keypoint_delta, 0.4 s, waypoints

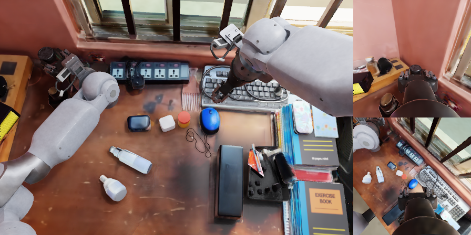R 127 785 402, -15 98 15, 71 0 70, 63. L -424 876 590, -72 33 61, 64 -2 77, 51. Camera 989, 0 92 39, 100 0 0

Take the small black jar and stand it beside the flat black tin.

R500500500497500497503500504 L486549521460497464493495474
